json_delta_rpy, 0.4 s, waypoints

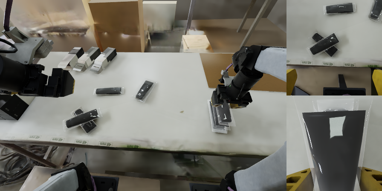R 308 -280 94, 7 0 -100, -10 -99 0, 50. L 191 273 314, 49 2 -87, 0 -100 -2, 94. Camera -22 3 551, 63 8 -77, 7 -100 -5

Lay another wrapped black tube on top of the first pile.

{"right": {"position": {"x": 0.5, "y": -0.2, "z": -12.8}, "rotation": {"roll": -0.1, "pitch": -0.2, "yaw": 0.0}, "grip": 0.47}, "left": {"position": {"x": 31.4, "y": 27.1, "z": -60.3}, "rotation": {"roll": 6.8, "pitch": 9.3, "yaw": -15.3}, "grip": 0.76}}
